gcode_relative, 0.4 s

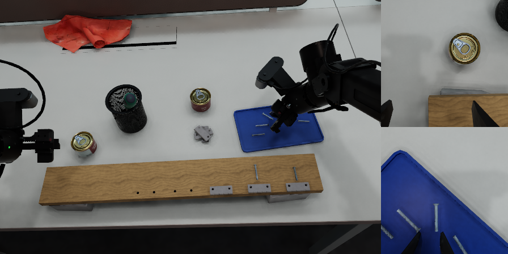R 439 -159 47, 31 39 -87, 78 -63 0, 17. L 292 352 143, 48 0 -88, 1 -100 1, 66. Camera -3 -10 691, 53 7 -85, 3 -100 -7

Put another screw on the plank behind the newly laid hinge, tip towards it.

T1 G91 G1 X9.7 Y7.2 Z-21.3 A0.0 B0.2 C0.5 S15.7
T2 G91 G1 X0.0 Y0.0 Z0.0 A0.0 B0.0 C0.0 S66.5
